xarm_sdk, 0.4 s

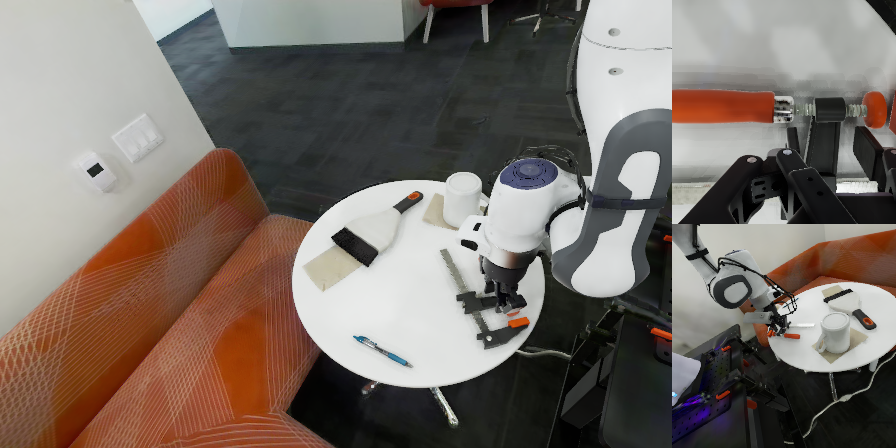R 391 103 23, 0 1 -100, -67 74 1, 46. Camera 354 528 718, 50 -48 -72, -82 -54 -20
arm.set_servo_cartesian([390.6, 102.6, 22.7, 179.5, 0.3, -138.1])
arm.set_gripper_position(436)

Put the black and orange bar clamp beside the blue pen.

arm.set_servo_cartesian([391.7, 102.3, 17.4, 179.7, 0.1, -137.9])
arm.set_gripper_position(437)
